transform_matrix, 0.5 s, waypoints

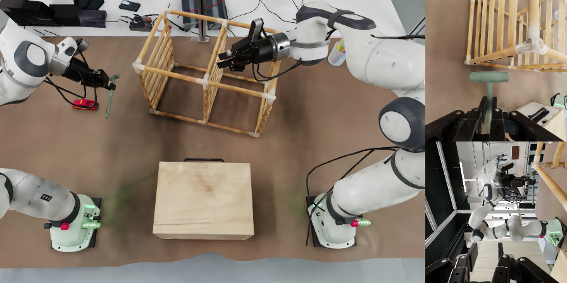R 392 -60 486, -34 94 6, -1 6 -100, 36. L 411 348 322, 6 -61 -79, -15 -78 60, 12. Camera -205 -8 1160, 42 -2 -91, -2 -100 2
right matrix: 0.940 -0.010 -0.342 0.392 0.341 0.062 0.938 -0.060 0.012 -0.998 0.062 0.486; gripper: 0.036
left matrix: 0.987 -0.152 0.059 0.411 -0.084 -0.785 -0.614 0.348 0.140 0.601 -0.787 0.322; gripper: 0.012

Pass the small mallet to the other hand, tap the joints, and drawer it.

right matrix: 0.950 -0.021 -0.312 0.399 0.313 0.049 0.948 0.069 -0.005 -0.999 0.053 0.478; gripper: 0.035
left matrix: 0.974 -0.025 0.224 0.434 0.209 -0.280 -0.937 0.287 0.086 0.960 -0.268 0.440; gripper: 0.000
